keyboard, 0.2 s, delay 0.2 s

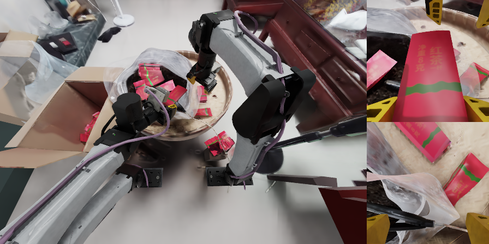R 82 387 356, 1 99 10, 75 6 -66, 69. L -60 382 258, 54 37 76, 81 0 -58, 52. Camera 990, 1 91 41, 100 -1 0

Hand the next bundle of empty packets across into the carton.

R> d29 r7 s30 i3 z12 L> a54 r10 w2 k3 q10 j1 x5
